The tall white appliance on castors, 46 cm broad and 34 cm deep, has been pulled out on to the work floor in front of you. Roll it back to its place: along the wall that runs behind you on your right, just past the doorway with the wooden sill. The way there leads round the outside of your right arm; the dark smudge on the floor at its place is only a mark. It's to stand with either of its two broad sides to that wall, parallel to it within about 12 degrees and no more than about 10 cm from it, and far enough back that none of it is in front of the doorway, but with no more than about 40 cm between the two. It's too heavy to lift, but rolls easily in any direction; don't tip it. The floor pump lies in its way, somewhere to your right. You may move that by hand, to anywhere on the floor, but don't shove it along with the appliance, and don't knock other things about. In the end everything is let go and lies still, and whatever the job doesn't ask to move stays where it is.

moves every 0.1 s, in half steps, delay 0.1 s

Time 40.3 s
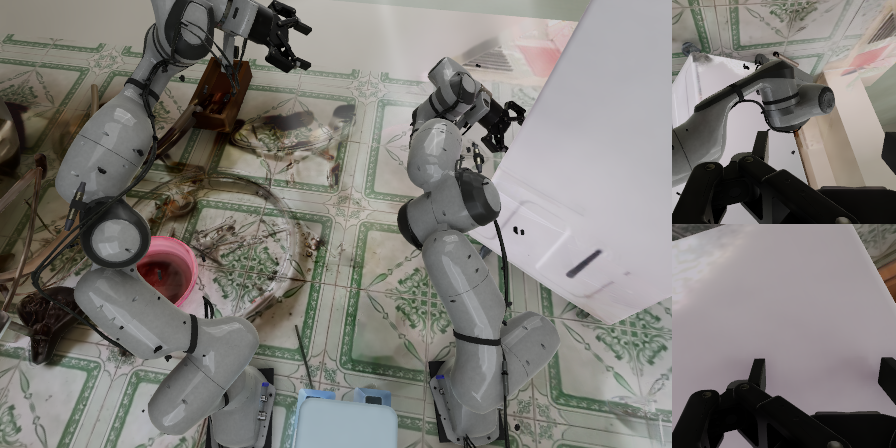C561 R636738449578549461558465573089e555684361 L483657452577562516500475597089e397663336

R584508450493522507500
R585508445493524507500
R587508441493524507500
R582508443493524507500
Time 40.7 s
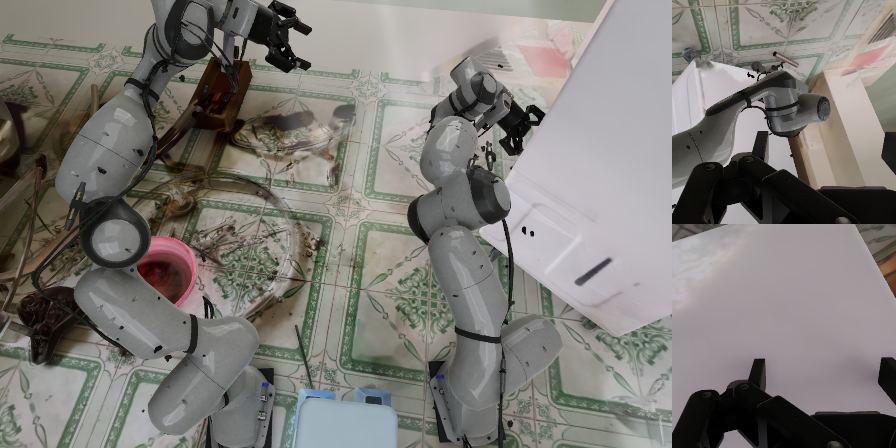C561 R649738444574549454565465568089e561685363 L483657452577562516500475597089e397663336

R584508438493524507500
R585510434495524509500
R578510436495522509500
R578510433495524509500
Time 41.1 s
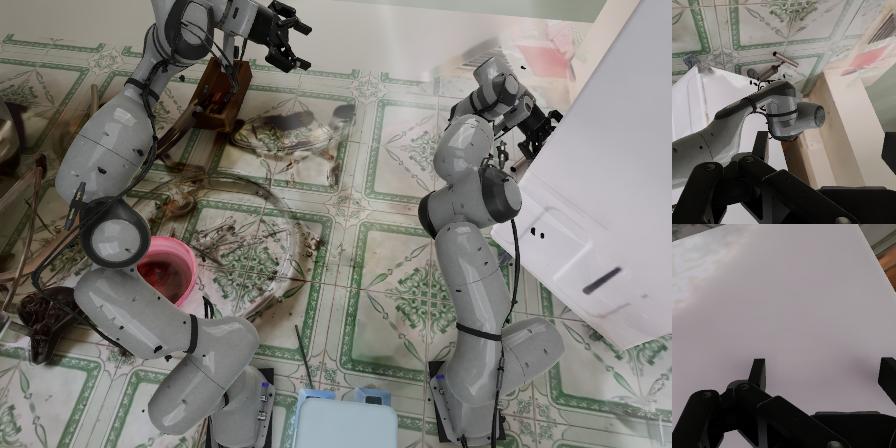C561 R661738438569549447571465561089e567686365 L483657452577562516500475597089e397663336

R578510430495524509500
R572510430495522509500
R573508426495522509500
R572508422495522509500
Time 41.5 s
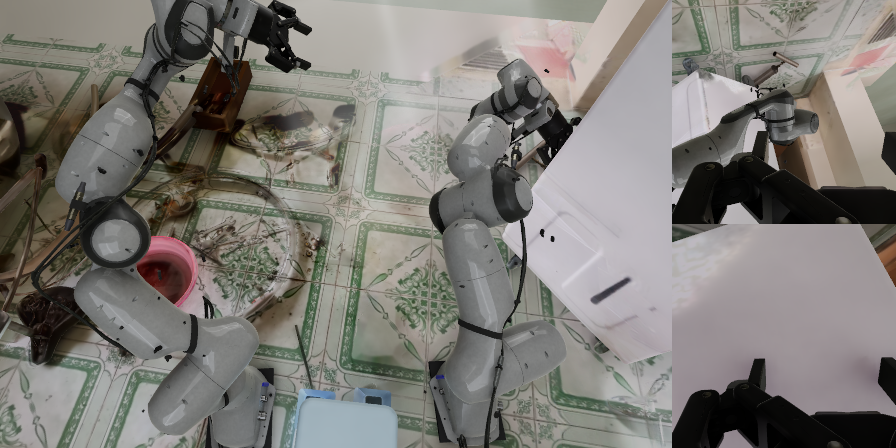C561 R673738430564549441577465554089e573686367 L483657452577562516500475597089e397663336

R568510424495522509500
R566510419496522510500
R567510415496522510500
R563510417496522510500
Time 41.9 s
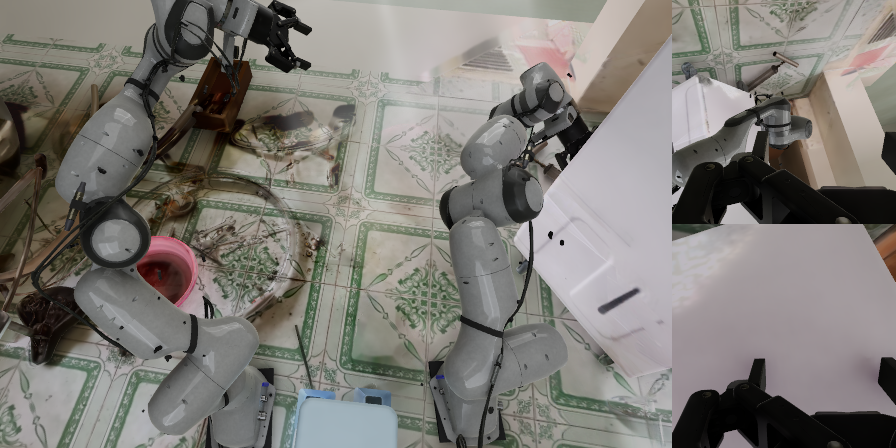C561 R685738421558549435582465546089e579686367 L483657452577562516500475597089e397663336

R563510411496522510500
R560512408496522510500
R554512411496520510500
R537512428496516510500
